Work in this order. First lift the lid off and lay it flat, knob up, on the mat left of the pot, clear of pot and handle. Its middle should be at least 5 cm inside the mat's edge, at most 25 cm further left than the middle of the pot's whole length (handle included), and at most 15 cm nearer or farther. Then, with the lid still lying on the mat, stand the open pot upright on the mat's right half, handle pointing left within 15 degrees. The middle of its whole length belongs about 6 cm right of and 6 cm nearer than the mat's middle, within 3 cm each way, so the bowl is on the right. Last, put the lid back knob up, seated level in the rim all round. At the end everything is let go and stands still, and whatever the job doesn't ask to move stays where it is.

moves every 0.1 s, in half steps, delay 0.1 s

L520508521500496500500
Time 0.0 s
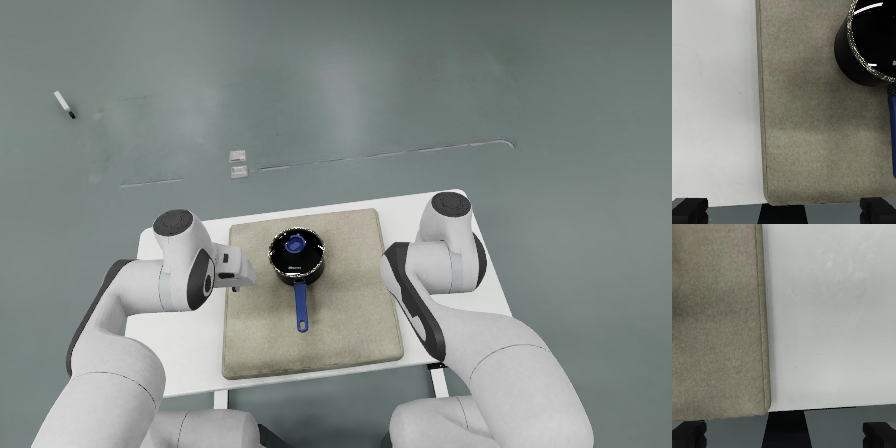C557 R545724353500600499600500505079e552637238 L422725345500600500600500505078e426638231

L539518543500492500500
L555526559500490500500
L568536571496488498500
L573542580494488497500
L572544582492486497500
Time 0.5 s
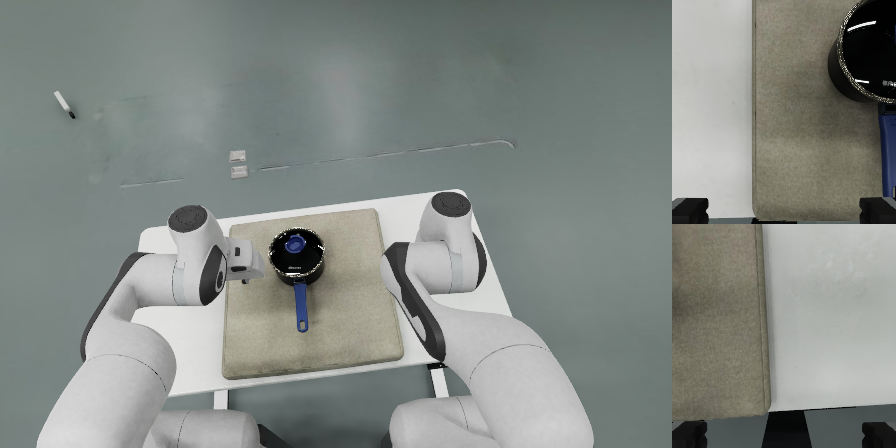C557 R545724353500600499600500505078e552637238 L428727351499600503600501510078e427636237

L572544584492486497500
L572544584494486497500
L571542579495486495500
L573542580495486495500
L573542580495486495500
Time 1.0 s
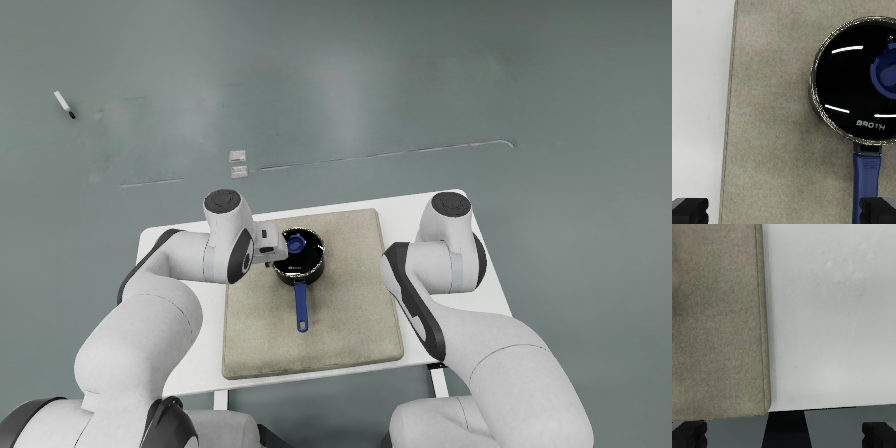C557 R545724353500600499600500505078e552637238 L439732364498600502599502517078e428632255

L573540578497486496500
L573542578497486496500
L571542577496486498500
L565540575496486498500
L549534559496490500500
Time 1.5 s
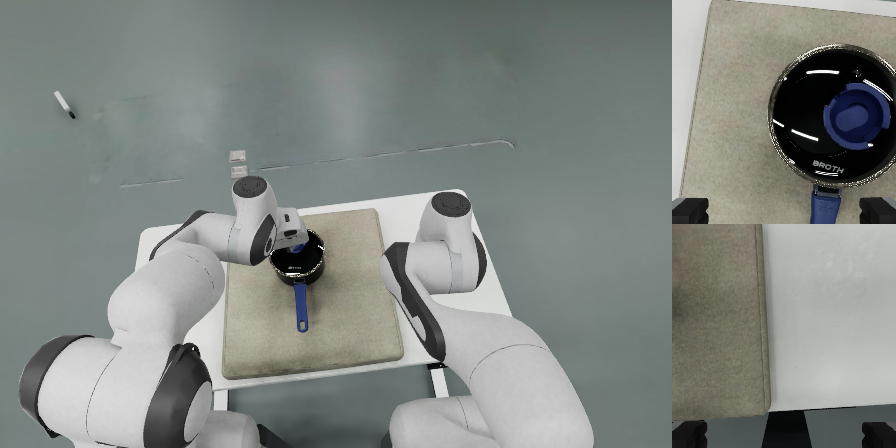C557 R545724353500600499600500505078e552637238 L453738378500600501597499526078e430632273

L540532553496492501500
L534528547498494502500
L531524542498494502500
L530522536500494502500
L526522532500494504500
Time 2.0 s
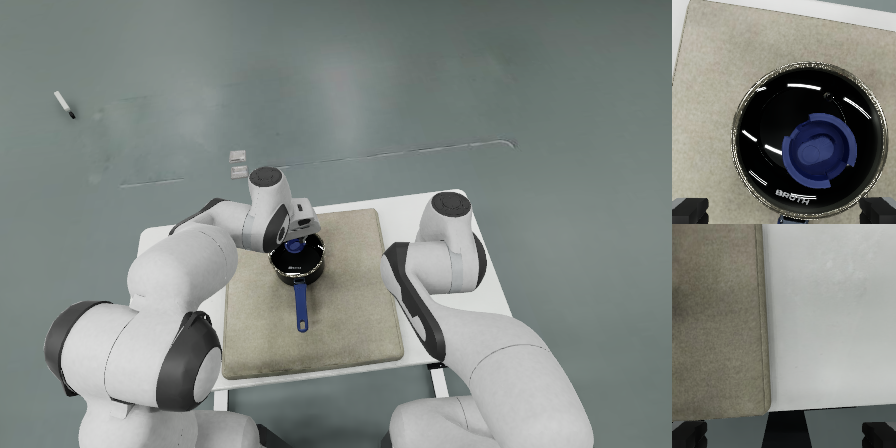C557 R545724353500600499600500505078e552637238 L458741385501600500596499529078e431633283

L523520527
L521520525
L519518525
L519518525500496502500
L517518522
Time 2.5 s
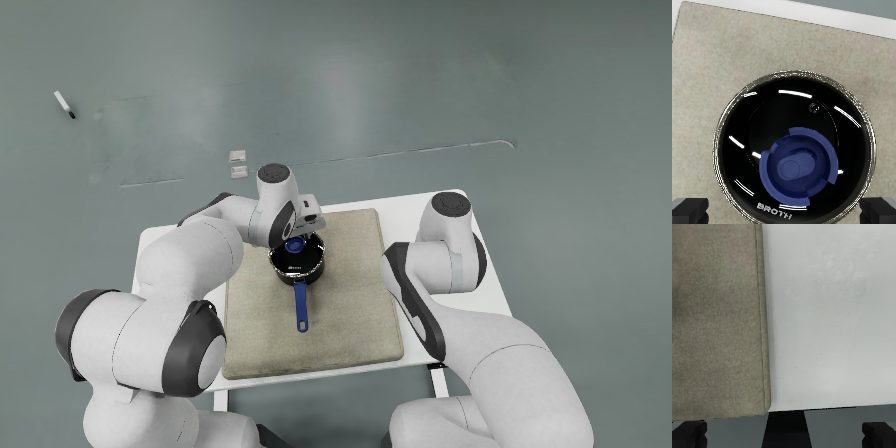C557 R545724353500600499600500505078e552637238 L461742388501600500595499531078e431635287

L514518518
L510516513
L507514511
L507512509
L507512509
